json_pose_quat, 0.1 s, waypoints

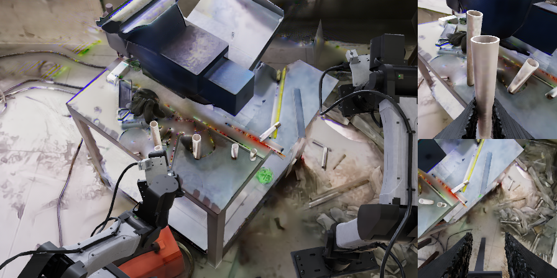R 272 -329 303, 46 0 -89, -2 -100 -1, 38. L 283 117 120, 90 -17 -39, -12 -98 15, 17. Camera -249 88 1106, 51 -9 -85, -17 -98 0
{"right": {"position": [0.272, -0.329, 0.303], "rotation": [0.001, -0.972, 0.009, -0.237], "gripper": 0.038}, "left": {"position": [0.283, 0.117, 0.120], "rotation": [0.095, 0.835, -0.007, 0.543], "gripper": 0.017}}

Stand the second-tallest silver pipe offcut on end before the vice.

{"right": {"position": [0.273, -0.329, 0.303], "rotation": [0.004, -0.972, 0.009, -0.235]}, "left": {"position": [0.308, 0.093, 0.155], "rotation": [0.118, 0.746, -0.028, 0.655], "gripper": 0.000}}
